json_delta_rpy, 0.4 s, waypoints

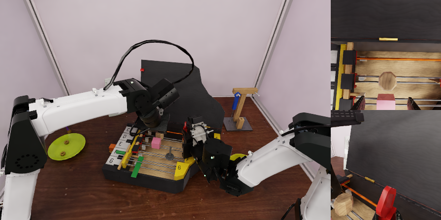R 294 -88 165, 94 33 -3, 33 -94 2, 18. L 310 18 174, 49 -13 -86, -24 -97 1, 50. Camera -163 -8 630, 78 -1 -62, -2 -100 -1

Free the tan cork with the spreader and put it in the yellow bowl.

{"right": {"position": {"x": -0.3, "y": -0.4, "z": 0.3}, "rotation": {"roll": -0.1, "pitch": 0.0, "yaw": 0.0}, "grip": 0.00}, "left": {"position": {"x": 9.8, "y": -5.4, "z": -36.8}, "rotation": {"roll": 0.5, "pitch": 0.7, "yaw": 0.9}}}
